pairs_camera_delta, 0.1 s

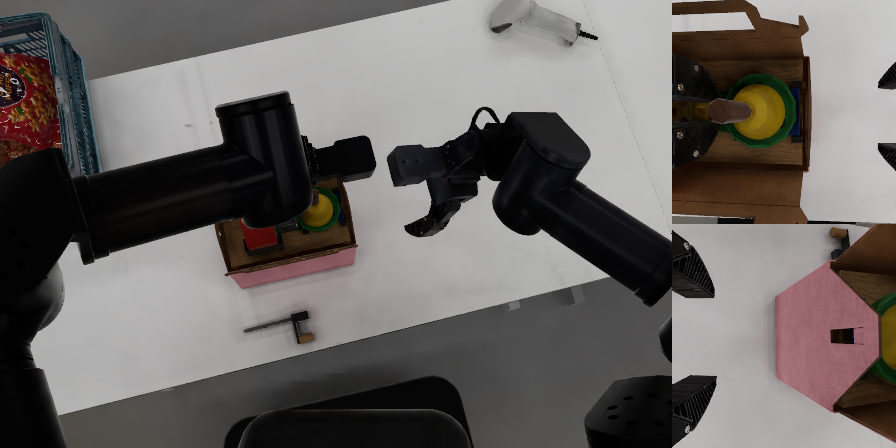R 116 -31 1113, -41 31 86, -21 -95 24, 69. L -76 -17 1007, 0 24 97, 22 95 -24, 16. Camera 1170, 0 -25 -97

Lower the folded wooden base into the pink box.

R: position x=+0 y=+0 z=+0 rotation rx=+0.0 ry=-0.1 rz=+0.0 grip=+1 | L: position x=+0 y=+11 z=+34 rotation rx=-0.3 ry=-0.1 rz=+0.1 grip=-16
